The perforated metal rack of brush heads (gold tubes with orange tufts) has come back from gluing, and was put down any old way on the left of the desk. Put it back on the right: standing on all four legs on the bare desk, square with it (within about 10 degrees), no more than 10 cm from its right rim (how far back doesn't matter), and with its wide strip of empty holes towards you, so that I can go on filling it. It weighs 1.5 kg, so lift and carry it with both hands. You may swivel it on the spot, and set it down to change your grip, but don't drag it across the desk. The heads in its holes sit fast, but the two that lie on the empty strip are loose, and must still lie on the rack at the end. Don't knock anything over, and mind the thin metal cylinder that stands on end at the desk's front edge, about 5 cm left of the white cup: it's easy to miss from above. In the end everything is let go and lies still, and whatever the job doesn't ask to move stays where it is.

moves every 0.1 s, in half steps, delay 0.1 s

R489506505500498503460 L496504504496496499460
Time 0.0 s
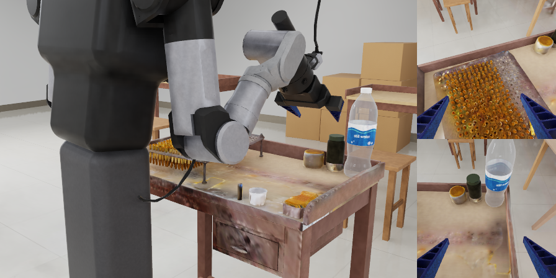C513 R572553533551558564579499439104e504549453 L499555610568557546555501417104e411550547

R479512510498496507460 L491510511489494497460
R457522516497490514460e523494478 L486518520480488494460e475492529
R446526525497488517460e532492472 L480522528476484493460e468490536
R443530524495486515460 L477528531475484494460
R437532527497484517460 L475528532472482491460
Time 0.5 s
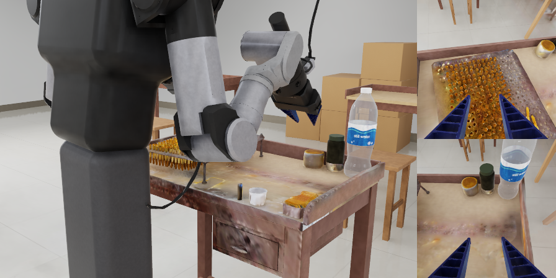C513 R564558536540563566583506444036e507548450 L496559614567561543562486423035e408549551

R459522518498490513472e523492483 L484516524480488494474e477490525
R457522519497490514489e533490479 L483518522480486494491e471488531
R449526522495488515500 L480526525475484494500
R459520518497490511500 L481522521482488495500
R457522519498490513500e523492492 L484516524480486494500
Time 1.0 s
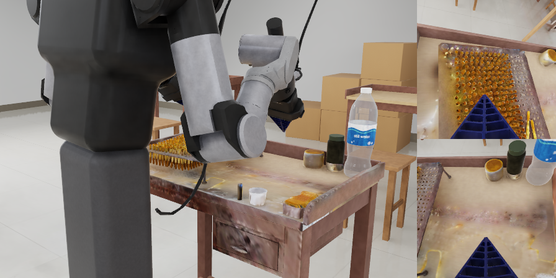C513 R551564542525569568586516452000e511547449 L491564620566565538570467437000e405547556

R444528523497488517500e528490492 L481522527472482491500e488490520
R460522516497490511500 L485516522480488494500e483490520
R459520518497490511500 L481518524482488495500
R447526523497488517500 L480524525475482491500
R457520519498490513500e517494503 L481518524480486494500
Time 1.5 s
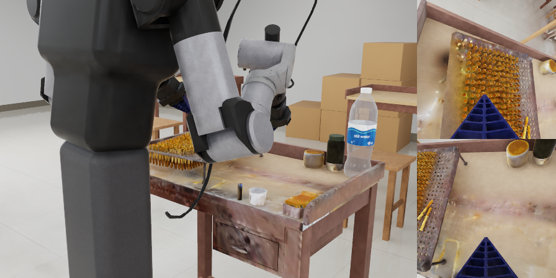C513 R539570546510573568588526460000e514546449 L487569625565568532574451454000e404546559

R459522518497490511500e521492502 L485518522479488493500
R446528522495486515500 L483522528475484491500
R459520518497490514500 L483516522480486494500e494492517
R462520518498492513500 L484516521480488494500e493490518
R453522520497490514500 L481522524477486494500
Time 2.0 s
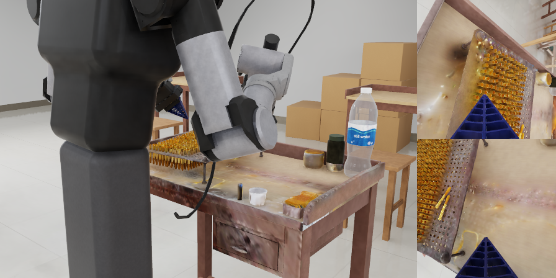C513 R527576551493575566587537467000e516546452 L483574631567570526575438476000e405545563

R456520518497490511500e514494509 L483518522480486494500
R467516515498492510500e520492503 L488512517485490495500
R472516511497492508500 L488512517486492497500
R474514511498494507500 L490510515489492497500
R477510511500494506500 L493506513490494496500
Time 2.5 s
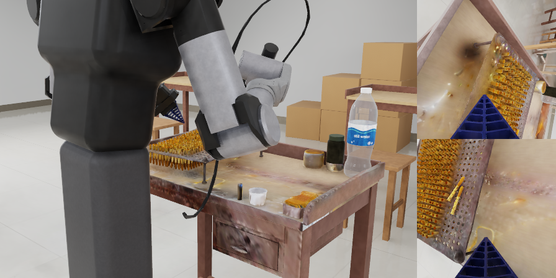C513 R519580555482575564585544472000e518545454 L480578635567571522574433491000e405544565

R480508508500496506500 L496504510492494497500
R489504505e517492497 L496502507
R491504506500498503500e521492496 L497502506
R494506503 L496502507496498499500
R490506504499496501500 L496502507494496497500
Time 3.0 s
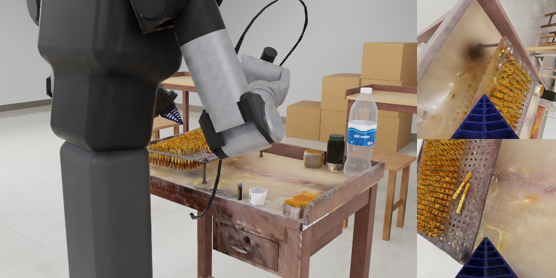C513 R515581556478574563584547474000e519545454 L479580636567571520573432497000e405543567

R490506504500496503500 L496502507
R489504505 L496504507496498499500
R490504504500498503500 L497502506
R493504501e511496500 L499498504
Re511494500
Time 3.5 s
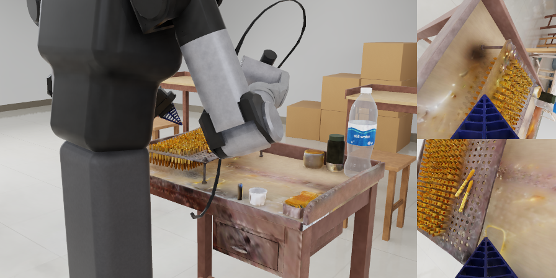C513 R513582557475574563584549476000e519545455 L478581637568571519572431501000e406543568

hold
hold
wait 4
R497510503 L501512499500498500500
R496522507 L501524496
R490538510499498499500 L502544490500498500500
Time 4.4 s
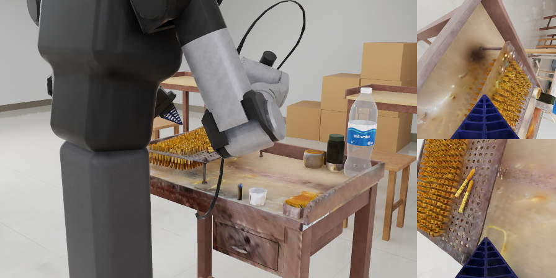C513 R513584558475574563584549476000e520544455 L478581638568570520572430501000e406543567

R487548510497496500500 L503556486499496501500
R479544510 L510552485
R477536511 L517542489
R469524505496500501500e500500506 L530528499497504506500
R460516499492502500500e504498507 L541516505496508510500
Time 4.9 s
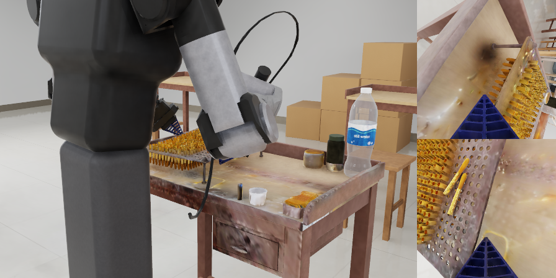C513 R509593560474575561584548476000e517545457 L480592636567571521573431503000e409544565

R453504501492502500500 L555502514497512511500
R445494500491502503500 L563500511496514513500
R442492506493502504500 L566498508497516511500
R446492510494502503500 L559498504500514508500
R462492509497502503500e510494516 L541502499500510506500
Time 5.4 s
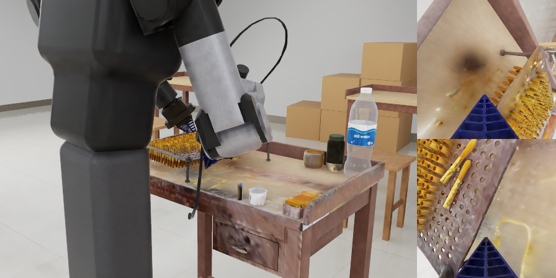C513 R498596560476580554583546468000e515546460 L493593641561578514579439497000e419538576

R467490509499502504500e520492512 L534502495501510504500
R474492511499502501500 L531502495503510506500
R472494511500502503500 L531502495501510504500
R474492511 L524502493501508504500
R481494507500500503500e517492512 L519504493500506503500
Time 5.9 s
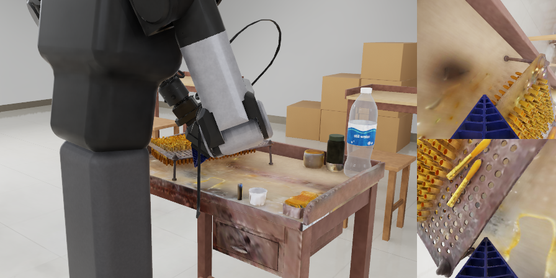C513 R491595561475581553581547465000e516545464 L500592642558581511581443490000e426533581

R483496505e524490510 L517504492500506503500
R489496508500500500500 L516504493
R487496510 L516502493500506503500
R486494508500502503500 L514502492501506501500
R487494507e514492509 L514504492501506501500
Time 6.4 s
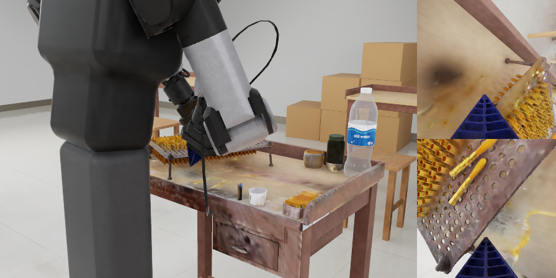C513 R488595562475582552580548463000e518544465 L504592642557582510582444487000e429531582

R493496507e517492506 L509504492
R497496506 L506504492
R499496504 L503504492
R499496504 L503504492
R499496504 L503506492
R499496504 L503506492
R499496504 L503504492
R499496504 L503504492
R490496507501502501500 L514504489500504503500
R483496511500504503500 L524504488501508504500
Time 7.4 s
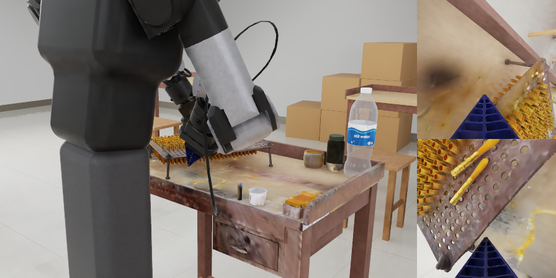C513 R487595562474582551579549462000e519543466 L505592642557582510582445484000e431530583

R470496515498506507500 L541502479504514504500
R463496516497508508500e495498521 L551502475507518507500
R456496520500510508500e495496521 L557502467508524506500
R454496525503510509500 L557500464508526506500
R453498529503512509500 L550502460508528506500
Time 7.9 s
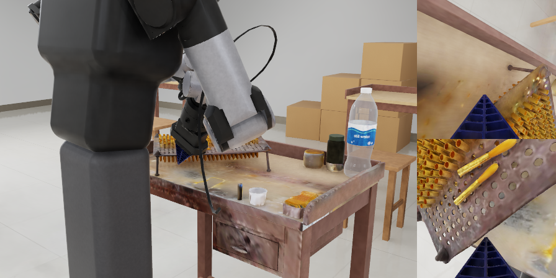C513 R478594566473581552573553456000e517544470 L516591638554584508581451469000e439525584

R451498533503514509500 L547502454510530504500
R451498536506514509500e483500522 L542504451510530504500
R454498539507516507500e491496522 L539506448511532506500
R461498540507516504500 L535504447511532506500
R461496543508516506500 L529504444508532506500
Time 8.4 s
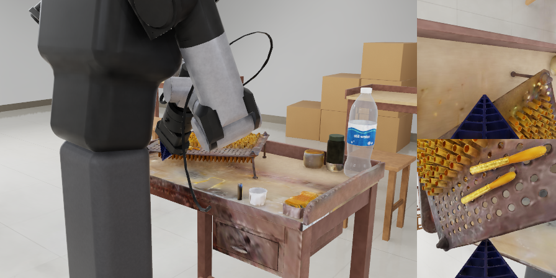C513 R466594575474577559562560449000e511545475 L527590628553585503571458443000e446522583

R468494528507514504500 L521496455507526504500
R474490511506512503500e503496509 L515488466504520504500
R490474490504508501500e530492499 L500472486503510500500
R506458475506500497500 L492458500501502496500
R534448475507500499500 L469454516500492492500
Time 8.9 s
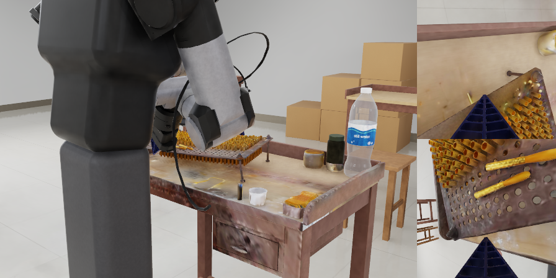C513 R460589578478572566554565447000e509544477 L531585620551586498561462430000e447523581

R553444480508502500500 L454452522500488489500
R569454491508504500500e564482477 L443466519500488489500
R566466500508502500500e565476481 L445476515500488489500
R569472505507502499500 L445484512499488490500
R568474507508502500500 L445484512499490490500
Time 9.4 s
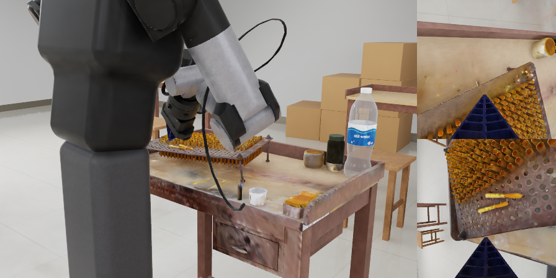C513 R473579575479567571553569451000e522541471 L519576624559581502563456436000e434531580

R572476508510502499500 L443486510500490489500
R576480507507502499500 L440488510500488489500
R548486506 L460494508500492494500
R551490507504502499500 L462496509500492494500
R561492505507502499500 L452494508500490492500
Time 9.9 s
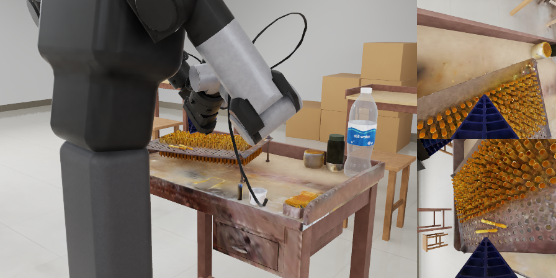C513 R488573577479563575553572455000e531537466 L507573625565576506564450442000e422537577

R583492508507504499500 L436496512499488490500
R548496504 L463496508500492494500
R555500505504502499500e512492483 L462502509500492494500
R564500505507502499500 L450502509500490492500
R586506506507506499500 L435508510497488491500
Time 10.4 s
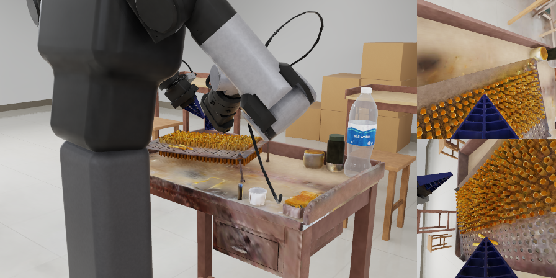C513 R502571579479558579553575459000e536533462 L496572627569571511565445447000e413541572

R549506502 L462504506500492494500
R552506502503502500500 L460504508500492494500
R564502505506502500500 L450504506499490490500
R585508504506504497500 L436510512499488490500
R551504504 L460506505500492494500
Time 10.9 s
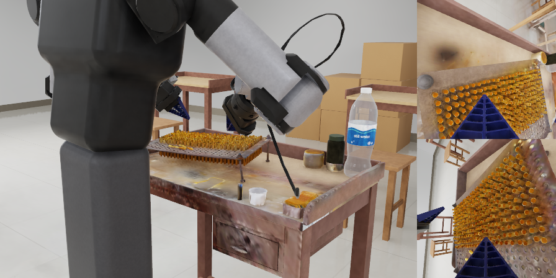C513 R517572580480553583551577463000e541529458 L484573628574566515564440453000e404544565

R554508504503502500500 L459504506499492496500
R561506505506502500500 L450504506499490493500
R583510506504504499500 L436508512499488490500
R549506502 L460506508500492494500
R554510501504504499500e496506501 L459512509499490496500
